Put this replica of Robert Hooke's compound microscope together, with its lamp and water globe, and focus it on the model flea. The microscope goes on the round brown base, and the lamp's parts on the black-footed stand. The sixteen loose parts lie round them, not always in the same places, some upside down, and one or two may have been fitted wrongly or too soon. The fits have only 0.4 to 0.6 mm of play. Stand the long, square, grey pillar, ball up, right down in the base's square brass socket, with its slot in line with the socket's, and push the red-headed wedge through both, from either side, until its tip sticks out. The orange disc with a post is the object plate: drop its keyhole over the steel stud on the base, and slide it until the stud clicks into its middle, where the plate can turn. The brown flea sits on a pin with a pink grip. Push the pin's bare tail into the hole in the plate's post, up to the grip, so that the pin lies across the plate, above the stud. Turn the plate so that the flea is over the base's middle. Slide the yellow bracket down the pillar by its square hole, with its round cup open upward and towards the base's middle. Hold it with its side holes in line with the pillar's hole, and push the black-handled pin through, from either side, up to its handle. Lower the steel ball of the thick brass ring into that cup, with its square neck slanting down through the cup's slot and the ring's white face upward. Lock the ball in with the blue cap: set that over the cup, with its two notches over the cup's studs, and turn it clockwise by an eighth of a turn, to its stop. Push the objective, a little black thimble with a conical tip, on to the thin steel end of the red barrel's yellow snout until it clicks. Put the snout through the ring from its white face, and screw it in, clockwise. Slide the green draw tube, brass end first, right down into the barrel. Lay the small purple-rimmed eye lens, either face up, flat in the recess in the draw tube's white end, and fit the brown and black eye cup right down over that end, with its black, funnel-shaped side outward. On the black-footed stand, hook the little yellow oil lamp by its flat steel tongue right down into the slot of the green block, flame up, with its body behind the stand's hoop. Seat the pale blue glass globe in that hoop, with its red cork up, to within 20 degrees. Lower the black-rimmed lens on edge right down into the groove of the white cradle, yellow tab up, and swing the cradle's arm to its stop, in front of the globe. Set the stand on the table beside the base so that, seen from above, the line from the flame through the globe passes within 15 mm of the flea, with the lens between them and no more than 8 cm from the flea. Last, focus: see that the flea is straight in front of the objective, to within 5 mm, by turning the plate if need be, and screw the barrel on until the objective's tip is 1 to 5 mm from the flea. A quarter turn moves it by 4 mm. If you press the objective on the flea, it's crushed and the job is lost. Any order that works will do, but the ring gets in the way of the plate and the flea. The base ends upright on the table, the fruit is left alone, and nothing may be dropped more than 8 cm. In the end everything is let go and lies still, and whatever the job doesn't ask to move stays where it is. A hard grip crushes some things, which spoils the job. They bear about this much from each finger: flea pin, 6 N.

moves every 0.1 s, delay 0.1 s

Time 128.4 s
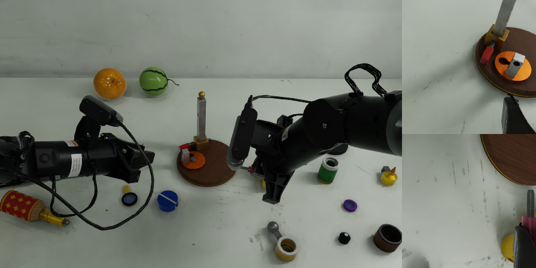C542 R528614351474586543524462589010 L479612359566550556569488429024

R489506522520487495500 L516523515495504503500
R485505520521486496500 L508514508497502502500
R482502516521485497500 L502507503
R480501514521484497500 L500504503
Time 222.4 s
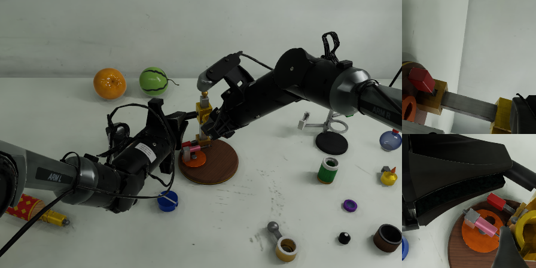C542 R508607374446575538557499582030 L494606378541514590489403520012

R498500499 L504501504502501495490
R497500498 L504501503500501496490
R497500498 L503501502500501497490
R496500497 L502501501499500497490
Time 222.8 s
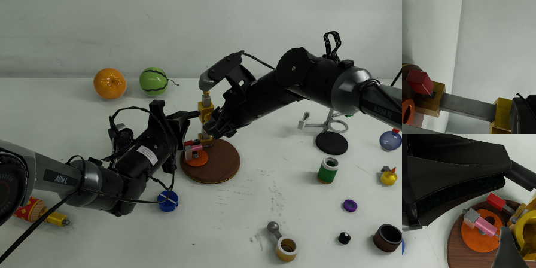C542 R509607374447575539558499582030 L495606378542511590488402518012

R496500497 L501501501499500497490
R496500497 L501501501499500497490
R496500497 L502501501499500497490
R496500497 L502501501499500497490
R496500498 L502501501499500497490
R497500498 L501501501499500497490
R497500498 L502501501499500497490
R497500498 L501501501499500497490
R497500498 L502501501499500497490
R497500498 L501501501499500497490
R498500498 L501501501499500497490
R498500498 L502501501499500497490
R498500498 L502501501499500497490
R498500498 L502501501499500497490
R498500498 L502501501499500497490
R498500499 L501501501499500497490
R498500498 L502501501499500497490
R498500498 L503501502499500498490
R498500499 L504500504500501499490
R498500498 L506500504
R498500498 L507499503
R497500497 L506499502
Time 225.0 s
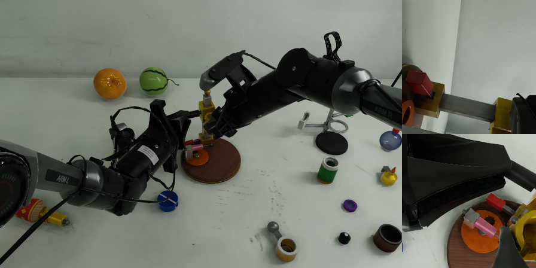C542 R509607375447575540559498581030 L495606379542510590488402517012

R497500497 L505500501
R497500497 L505500501
R497500497 L505500501
R497500497 L505500501
R497500497 L505500501
R497500497 L505500501
R497500497 L505500501
R496500497 L505500501
R497500497 L505500501
R497500497 L505499501
R497500497 L505500501
R496500497 L505500501
R497500497 L503500502
R497500497 L500501503497500499490
R497500497 L503501504497500499490
R497500497 L506501504497500499490
R496500496 L507500502498501500490
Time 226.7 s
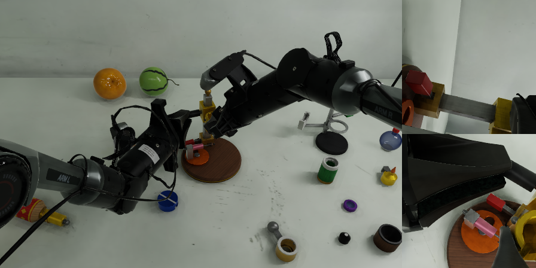C542 R509607375447575540559499581030 L496606379542511590488402518012

R495500495 L508499501
R495500495 L507499501
R495500495 L507500500
R495500495 L506500500
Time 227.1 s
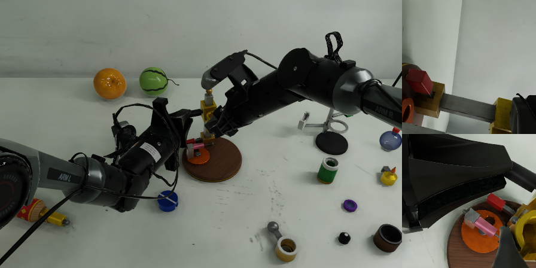C542 R510607375447575540560499580030 L496606380542512590488402518012

R494500495 L506499500
R495500495 L506500500
R494500495 L506500500
R494500495 L506500500
R495500495 L506500500
R495500495 L506499500
R494500494 L506499500
R494500495 L506500500
R494500495 L506500500
R494500494 L506500500
R495500495500498499509 L504500500499501499509
R496500496 L503500500
R497500497 L502500500
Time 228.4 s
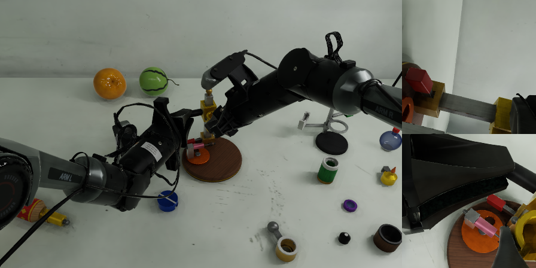C542 R509607375447575540559499580030 L496606380542512590488402519013

R500501499 L501500500500500500500
R501501500500499499500
R502501501 L500500500
R502501501
R502501501
R502501501
R502501501
R502501501
R502501501
R502501501
R502501501
R502501501
R502501501
hold
R501501501
R501501501
R502501502501500499514 L500500501500500501514
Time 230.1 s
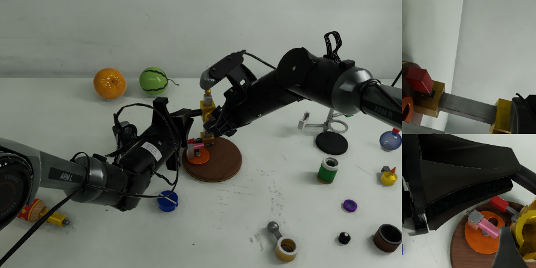C542 R509607375447575540559499581030 L496606380542512590487403519013

R502501502501500499509 L499500501500500501512
R505500505501501499506 L496502501499499500507
R512502509501503499500 L487504504498496499500
R517499509501504499500 L483503499498496499500
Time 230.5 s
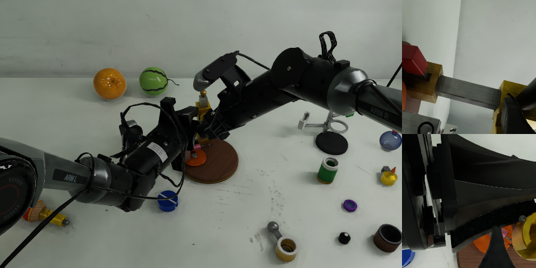C542 R506607373445575538557500582041 L500606379545511589489402518024

R520496509502505499500 L481502493498495499500
R529489506502506498500 L477499481498496499500
R538483504502507497500 L473493474500496499500
R551489507502511494500 L477493481500496498500
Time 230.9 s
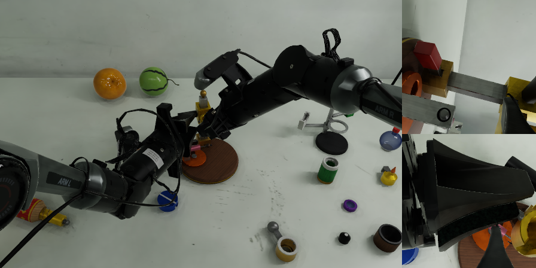C542 R507604371445575538557500582042 L498607374545514588489403520025

R562498512503514492500 L482492492501496498500
R559508518503515491500 L486493500501496498500
R565514524505517490500 L487494502501496498500
R569515526507519489500 L487495502500496498500
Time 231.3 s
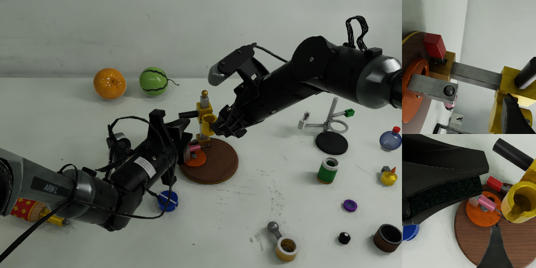C542 R514601368451577540560497580042 L496606371545513588489403520025

R571515526508520489500 L487495502500496498500
R574513525510520489500 L489496503500496499500
R575510523511519489500 L491497503500497499500
R576509521512518489500 L494499502
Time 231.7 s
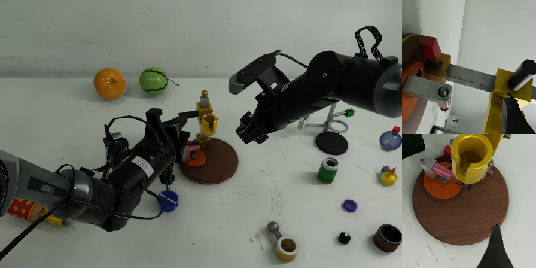C542 R527605370465580549570488570042 L494605370543513589488403520025

R575506516514516490507 L496500501
R575505511515514491507
R573503508516513491500
R566503498516508494500
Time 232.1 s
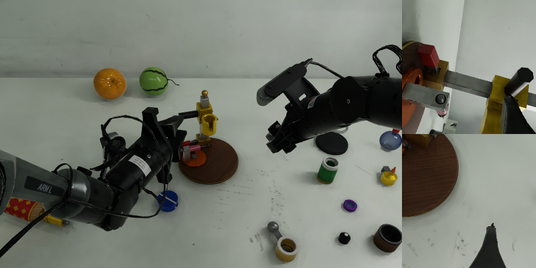C542 R545608370480576562577473558048 L493605371542513590487403520025

R558503488516504497500
R549502485515501498500
R538501487513502499505
R527501489509499503505
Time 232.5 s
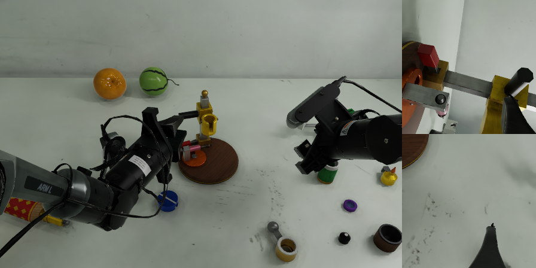C542 R555610364483570570576465554049 L493605371542513590487403520025

R519503481506495506500
R513507471504492508500
R506511462501490509500
R500512460499489510500
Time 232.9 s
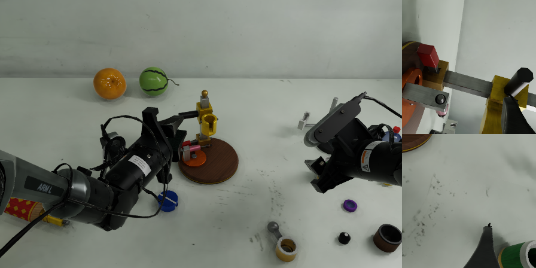C542 R557611354475565572574465557053 L493605371542513590487403520025

R498512460498490511500
R501508473498493508500
R499508472497493508500
R498509468495493509500
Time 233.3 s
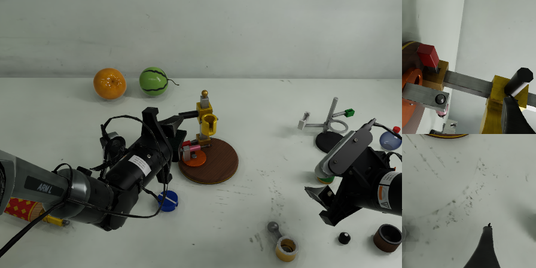C542 R555613344464564568571472564053 L493605371542513590487403520025

R495511460494492510500
R493512456492492511500
R493511457492492511500
R494509461492493510500
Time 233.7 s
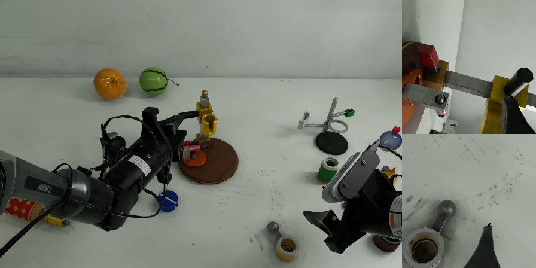C542 R552616333454565560568482571053 L493605371542513590487403520025

R496507468493494509500
R498506473494496508500
R499505476494497507500
R500505479495497506500
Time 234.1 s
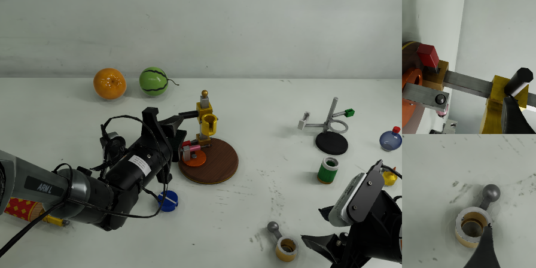C542 R549618324446565553564490576053 L493605371542513590487403520025

R501504482495498506500
R501504484495498506500
R501503485496498506500
R502503485496498505500
